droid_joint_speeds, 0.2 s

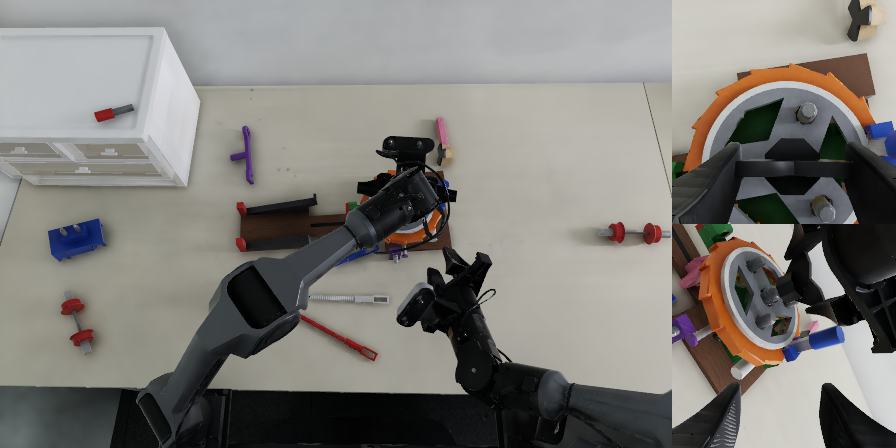R joints 71 70 -22 -88 51 67, 240 -132 183, 87 15 -48, 49 -45 75, 41. L joints -52 130 -119 22 65 -52, 392 -79 153, 47 -5 -88, -9 -100 0, 53. Camera -11 4 989, 37 5 -93, 2 -100 -4

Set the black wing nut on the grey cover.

[0.00, 0.00, 0.00, 0.00, 0.00, 0.00, 0.57, -0.03, 0.02, -0.02, 0.02, 0.03, -0.07, 0.87]
